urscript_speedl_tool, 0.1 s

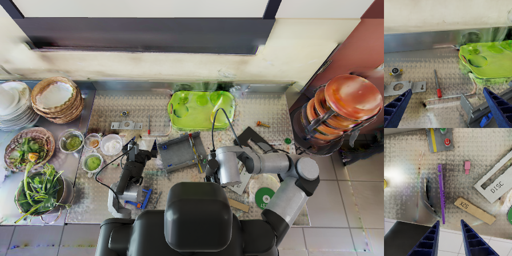R 130 988 180, -3 100 4, 97 2 23, 32. L -218 1020 397, 15 25 96, 99 -2 -15, 103. Camera 1171, 2 91 41, 100 -2 0

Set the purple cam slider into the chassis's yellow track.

speedl(in_tool([-0.104, -0.073, 0.234, 0.01, -0.72, 0.07]), a=5) # right
rq_move(178) # right
speedl(in_tool([0.000, 0.000, 0.000, 0.00, 0.00, 0.00]), a=5) # left
rq_move(0) # left
